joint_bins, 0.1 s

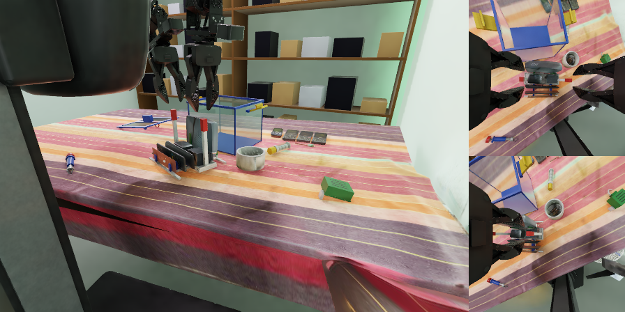R joints 38 -160 -31 -138 47 -25 19, 264 -119 191, 6 9 -99, -86 51 0, 35. L joints 67 147 58 -116 48 31 -43, 354 27 191, -16 -27 -95, -86 51 -1, 43. Camera -361 -415 321, 88 28 -38, 31 -95 0

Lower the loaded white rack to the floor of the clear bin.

131 127 129 129 129 130 129 100 130 128 127 129 127 127 129 94
